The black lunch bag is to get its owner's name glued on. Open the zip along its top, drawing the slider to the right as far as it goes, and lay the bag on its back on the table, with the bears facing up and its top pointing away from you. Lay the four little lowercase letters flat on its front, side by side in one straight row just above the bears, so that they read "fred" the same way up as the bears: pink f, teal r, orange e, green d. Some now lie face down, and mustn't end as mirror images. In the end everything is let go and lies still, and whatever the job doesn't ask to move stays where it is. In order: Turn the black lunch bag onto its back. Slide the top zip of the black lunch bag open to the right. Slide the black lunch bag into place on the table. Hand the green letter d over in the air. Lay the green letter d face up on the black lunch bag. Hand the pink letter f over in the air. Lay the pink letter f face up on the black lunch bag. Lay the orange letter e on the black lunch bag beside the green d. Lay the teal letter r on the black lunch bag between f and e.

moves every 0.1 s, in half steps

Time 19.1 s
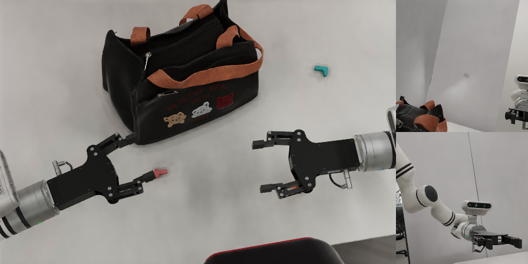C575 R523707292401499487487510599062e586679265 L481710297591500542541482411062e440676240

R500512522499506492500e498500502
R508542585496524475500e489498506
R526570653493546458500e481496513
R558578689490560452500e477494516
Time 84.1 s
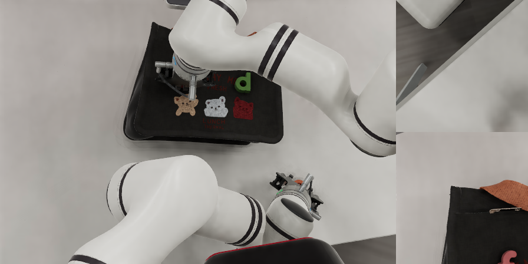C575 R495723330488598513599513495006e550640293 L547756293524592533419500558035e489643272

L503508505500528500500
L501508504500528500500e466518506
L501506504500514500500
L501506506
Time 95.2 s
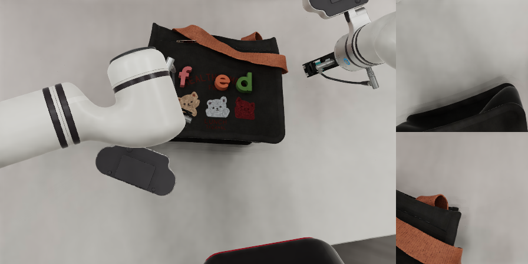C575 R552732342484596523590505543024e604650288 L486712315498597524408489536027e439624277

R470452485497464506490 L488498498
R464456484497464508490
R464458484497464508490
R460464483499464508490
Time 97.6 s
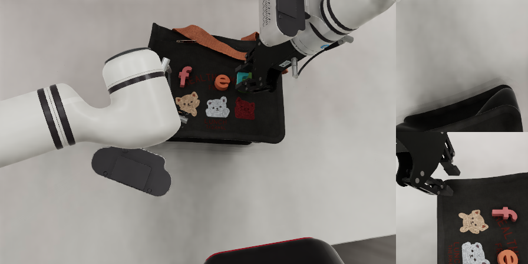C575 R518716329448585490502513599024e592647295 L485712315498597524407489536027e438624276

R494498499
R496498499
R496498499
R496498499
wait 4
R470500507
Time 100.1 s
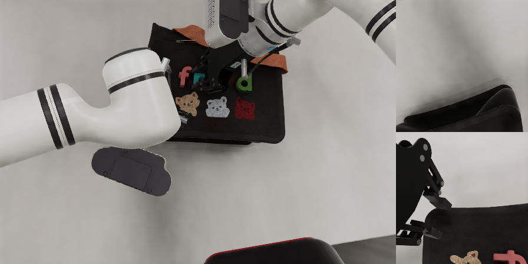C575 R501722332447584490502513599024e574647296 L485712315498597524407489536027e438624276

R504504501
R504504501
hold
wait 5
R500500500498500500514
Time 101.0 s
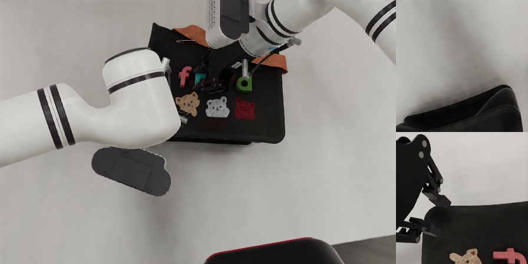C575 R501723332447584490502513599024e574647296 L485712315498597524407489536027e438624276

R500500500498500500508
R498498498500500500506
hold
hold
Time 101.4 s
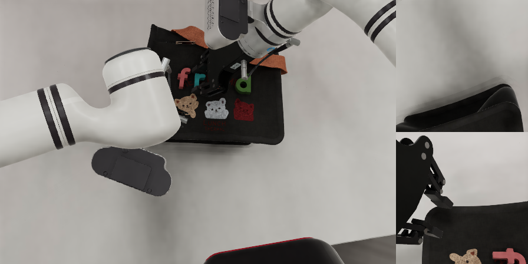C575 R501723331447584489501514599032e574647296 L485712315498597524407489536027e438624276

R504500503
R502496502
R504492503
R510472502
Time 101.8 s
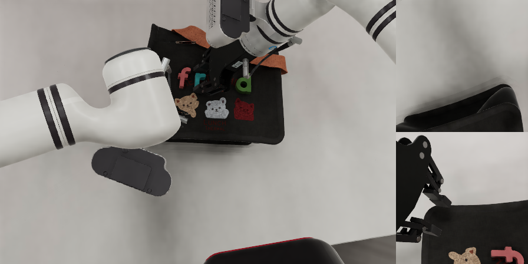C575 R502721332447584489502513599032e575646297 L485712315498597524407489536027e438624276

R516454503
R541458499
R562468493
R568480492
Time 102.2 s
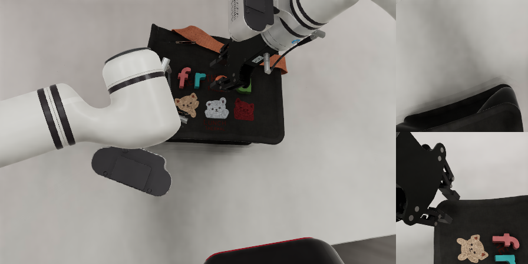C575 R510714330447584489501513599032e584645297 L485712315498597524407489536027e438624276

R566484491
R567486489
R565490489
R550490491
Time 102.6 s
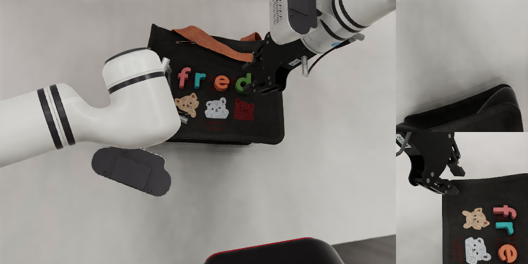C575 R522711328447584489501513599032e596646294 L485712315498597524407489536027e438624276

R540492493
R534494494
R527496495e516510489
R521498494e512510490
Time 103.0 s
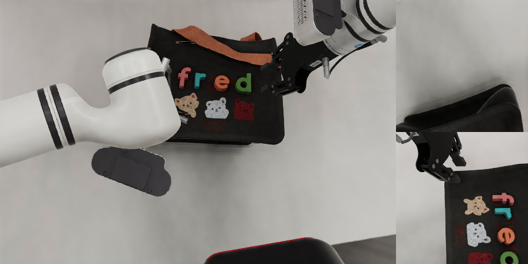C575 R528710327447584490502513599032e600646292 L485712315498597524407489536027e438624276

R516502493
R513500494
R513496496
R513496496
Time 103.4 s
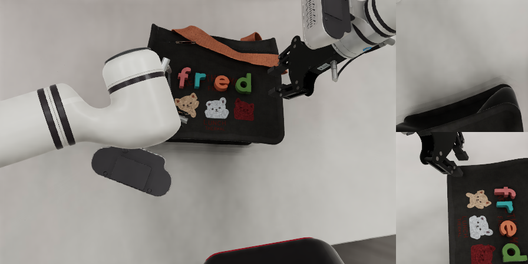C575 R531710326447584489502513599032e602647291 L485712315498597524407489536027e438624276

R511498498
R511498498
R507496497
R504498499
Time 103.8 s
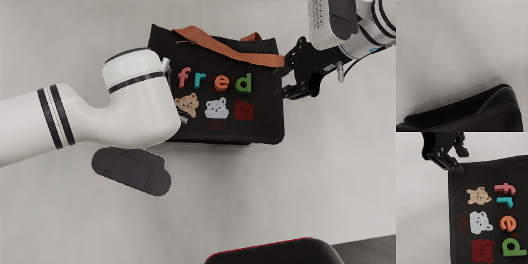C575 R533710326447584489502513599032e604647290 L485712315498597524407489536027e438624276

hold
hold
hold
hold
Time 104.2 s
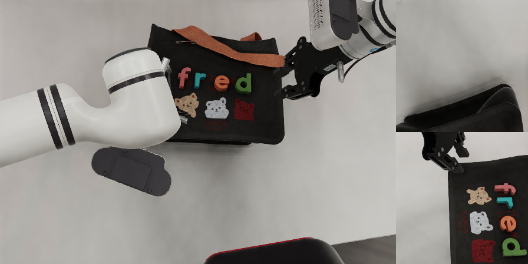C575 R533710326447584489502513599032e604647290 L485712315498597524407489536027e438624276

hold
hold
hold
hold
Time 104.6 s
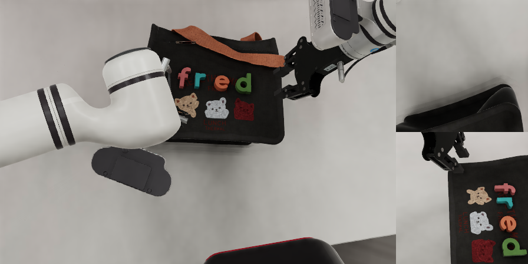C575 R533710326447584489502513599032e604647290 L485712315498597524407489536027e438624276

hold
hold
hold
hold
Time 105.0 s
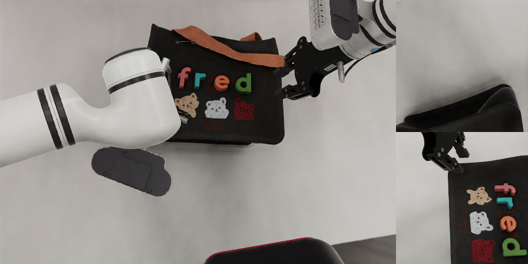C575 R533710326447584489502513599032e604647290 L485712315498597524407489536027e438624276

done
